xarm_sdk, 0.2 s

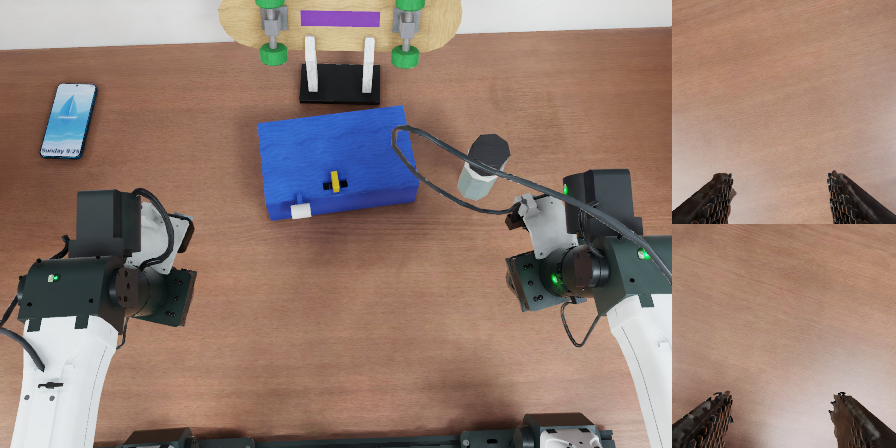R 223 -237 173, 25 7 -97, 26 -96 0, 47. L 220 243 172, 24 -5 -97, -25 -97 -1, 47. Camera 23 20 891, 37 0 -93, -3 -100 -1
right.set_servo_cartesian([223.3, -236.8, 172.9, -179.9, -15.1, 15.3])
right.set_gripper_position(441)
left.set_servo_cartesian([220.2, 243.0, 171.7, -179.4, -14.4, -14.7])
left.set_gripper_position(442)

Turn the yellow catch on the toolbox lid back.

finish()
